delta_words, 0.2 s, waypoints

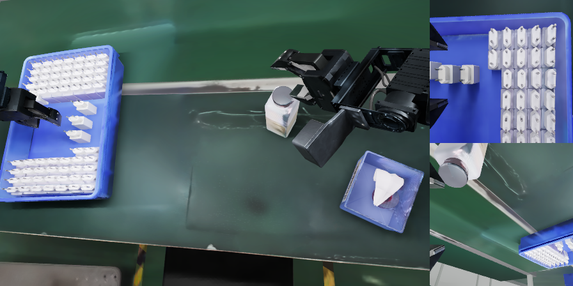R 45 456 256, -60 61 51, -47 -79 40, 66. L -534 543 247, 0 100 0, -100 0 -1, 57. Camera 715, -19 94 29, 98 19 0

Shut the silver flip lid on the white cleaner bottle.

done
